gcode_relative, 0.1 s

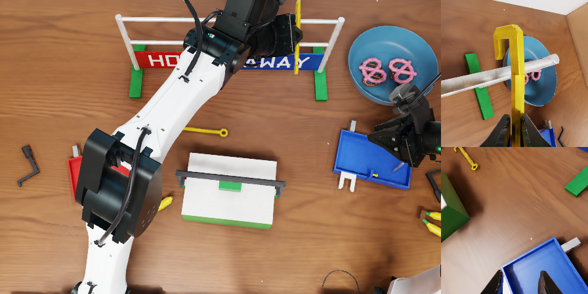R 327 -262 132, 31 67 -67, 71 -64 -31, 24. L 494 -101 214, 44 -70 -57, -30 -71 64, 7. Camera 28 32 901, 33 1 -94, 1 -100 -1

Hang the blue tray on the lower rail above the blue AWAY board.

T1 G91 G1 X-7.9 Y-6.9 Z-4.1 A-1.5 B-1.1 C2.3 S24.3
T2 G91 G1 X0.0 Y0.0 Z0.0 A0.0 B0.0 C0.0 S0.0
